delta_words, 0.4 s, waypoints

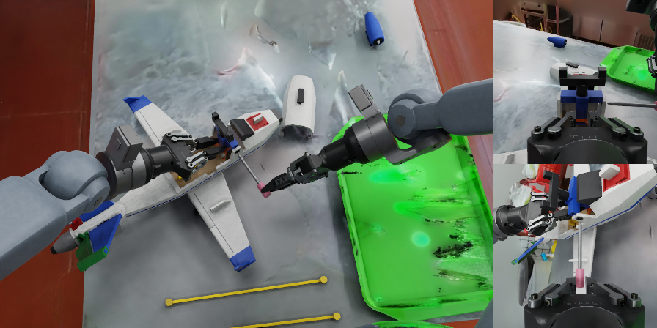R 40 793 302, -84 48 -26, 41 86 29, 13. L -52 805 400, 72 51 47, 56 -4 -83, 18. Camera 900, 0 91 41, 100 0 0

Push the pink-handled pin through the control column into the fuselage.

R up 1 tipaway 0 close 13 L down 7 tipaway 2 tipleft 1 close 18
